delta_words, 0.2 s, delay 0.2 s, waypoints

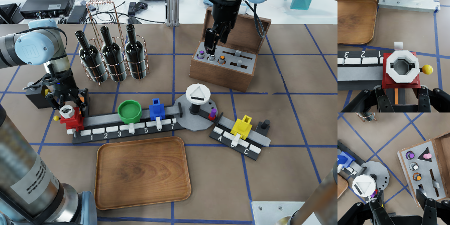R 160 472 564, 1 100 -1, 64 0 77, 72. L -353 653 408, 7 89 -45, -99 0 -15, 57. Camera 702, -1 84 54, 100 1 0

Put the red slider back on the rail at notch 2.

R right 0 tipaway 0 close 1 L right 1 up 1 away 1 ccw 1 close 35
